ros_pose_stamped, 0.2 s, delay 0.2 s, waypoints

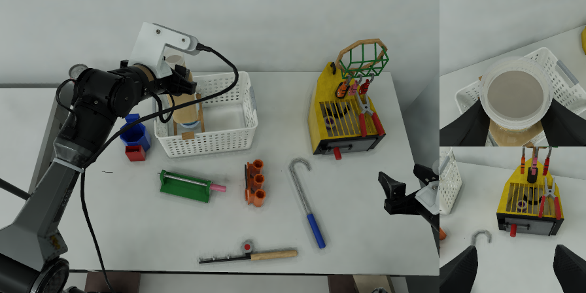R 234 -304 266, 80 18 -57, 21 -98 0, 63. L 428 125 329, 70 -28 -66, -38 -93 -1, 41. Camera 3 14 854, 44 3 -90, 2 -100 -3
right_pose: {position: {x: 0.2340, y: -0.3040, z: 0.2661}, orientation: {x: -0.882, y: -0.095, z: -0.459, w: 0.050}}
right_gripper: {position: 0.0628}
left_pose: {position: {x: 0.4283, y: 0.1251, z: 0.3289}, orientation: {x: 0.893, y: -0.178, z: 0.408, w: 0.074}}
left_gripper: {position: 0.0409}

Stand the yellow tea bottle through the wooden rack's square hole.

right_pose: {position: {x: 0.2338, y: -0.3044, z: 0.2667}, orientation: {x: -0.885, y: -0.095, z: -0.453, w: 0.053}}
right_gripper: {position: 0.0640}
left_pose: {position: {x: 0.4241, y: 0.1252, z: 0.3105}, orientation: {x: 0.888, y: -0.175, z: 0.418, w: 0.080}}
left_gripper: {position: 0.0293}
